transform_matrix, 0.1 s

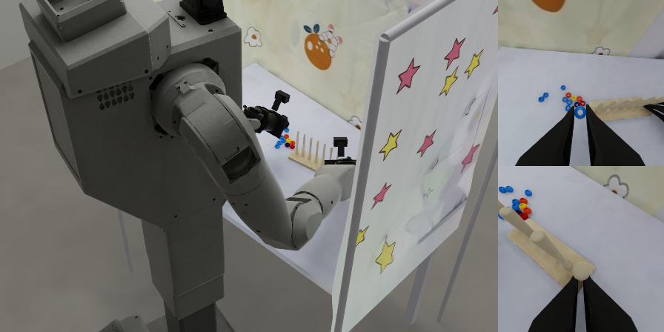R 615 112 29, 38 64 -67, 86 -51 -1, 7. L 525 291 133, 77 24 -59, 29 -96 0, 18. Base. Camera -471 -1095 1563, 38 62 -69, 85 -53 0
right matrix: 0.344 0.861 0.375 0.615 0.571 -0.509 0.644 0.112 0.745 -0.007 -0.667 0.029; gripper: 0.007
left matrix: 0.565 0.292 0.772 0.525 0.170 -0.957 0.237 0.291 0.807 -0.002 -0.591 0.133; gripper: 0.018
base: 0.000 0.000 0.000

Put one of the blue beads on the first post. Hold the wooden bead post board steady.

right gripper: 0.003
left matrix: 0.566 0.301 0.768 0.523 0.179 -0.954 0.242 0.276 0.805 0.001 -0.594 0.135; gripper: 0.016
